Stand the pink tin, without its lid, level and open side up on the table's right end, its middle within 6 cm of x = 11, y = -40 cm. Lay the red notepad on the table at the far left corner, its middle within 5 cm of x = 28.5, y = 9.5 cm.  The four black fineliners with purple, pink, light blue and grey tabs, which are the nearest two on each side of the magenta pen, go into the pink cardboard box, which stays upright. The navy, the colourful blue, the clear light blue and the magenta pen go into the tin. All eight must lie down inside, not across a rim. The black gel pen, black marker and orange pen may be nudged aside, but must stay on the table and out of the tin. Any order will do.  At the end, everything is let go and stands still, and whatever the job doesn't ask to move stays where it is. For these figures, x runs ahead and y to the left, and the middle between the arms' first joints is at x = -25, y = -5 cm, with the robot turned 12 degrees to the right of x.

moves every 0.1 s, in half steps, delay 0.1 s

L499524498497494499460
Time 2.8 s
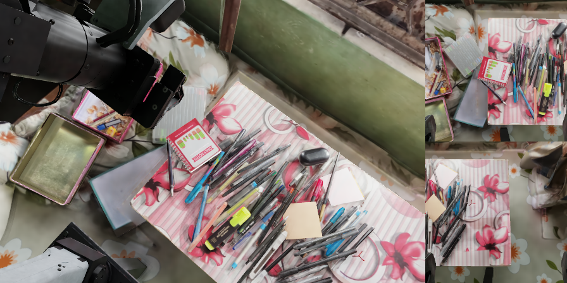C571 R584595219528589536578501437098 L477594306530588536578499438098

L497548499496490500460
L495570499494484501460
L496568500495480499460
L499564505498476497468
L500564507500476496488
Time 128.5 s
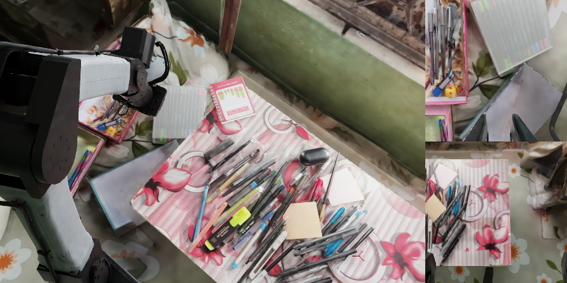C571 R584595219528589536578501437098 L459682340499597526592511463020

L536480414488492495500
L536484412488492495500
L538488411488492495500
L537492409488492495500
L535496410488490495500
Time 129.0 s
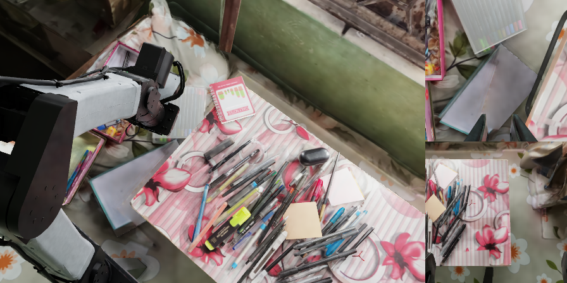C571 R584595219528589536578501437098 L467677325501598522593507465020

L533500411487490494500
L533502411485490495500
L533506411486490496500
L533510411486490496500
L532512409488488495500
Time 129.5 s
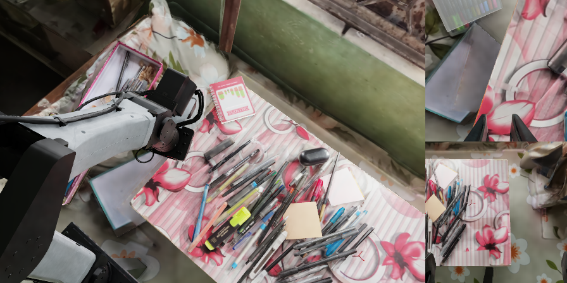C571 R584595219528589536578501437098 L476676309505598517594501467020

L532514412488488495500
L531514415488488495500
L532514416488488495500
L530516417488486495500
L529516423491486496500
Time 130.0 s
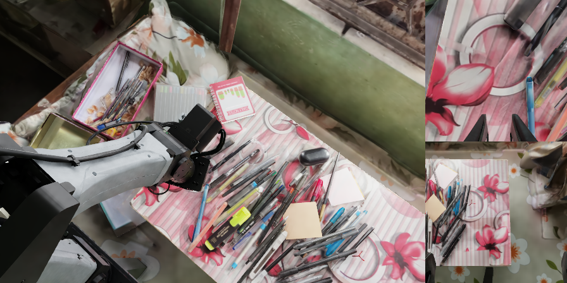C571 R584595219528589536578501437098 L484678293508599511595496469020

L520512447494488497500
L514518457495488499500
L511520463496490498500
L508526463497492499500
L505526465496494500500
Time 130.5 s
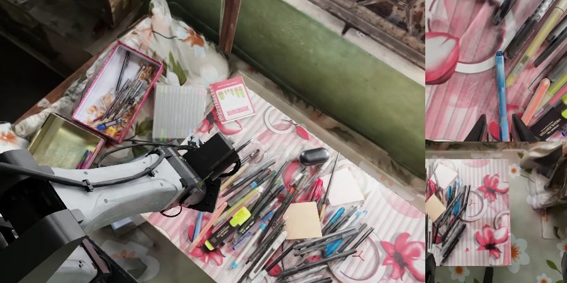C571 R584595219528589536578501437098 L490680283511599508596492473020

L500522477497494502500
L496524481498496504500
L492528482496498505500
L491532480497498506500
L490532483497498506500
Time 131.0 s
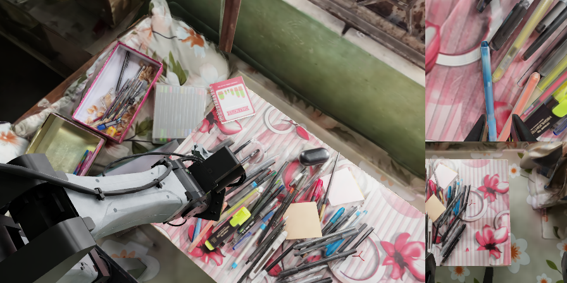C571 R584595219528589536578501437098 L492682279513599508596490475020

L492530482497500506500
L489528485499500505500
L487522486499500505500
L486518488499500505500
L485516490498500508500
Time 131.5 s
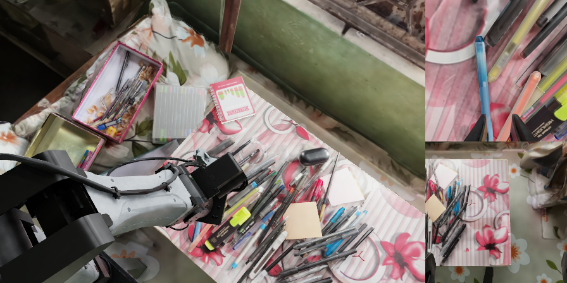C571 R584595219528589536578501437098 L493685278513599507596489476020

L483516491498500508500
L483516491498500508500
L483514491498500508500
L484512493500500507500
L488508495
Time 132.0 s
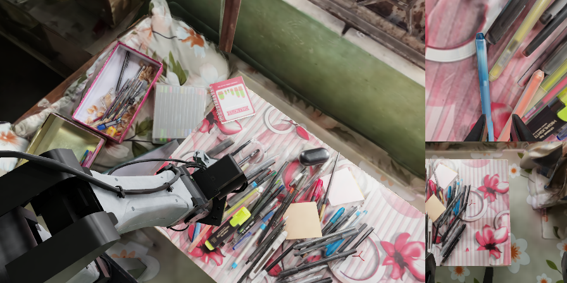C571 R584595219528589536578501437098 L493686277512599506597490476020

L492504498
L497502502
hold
hold
hold
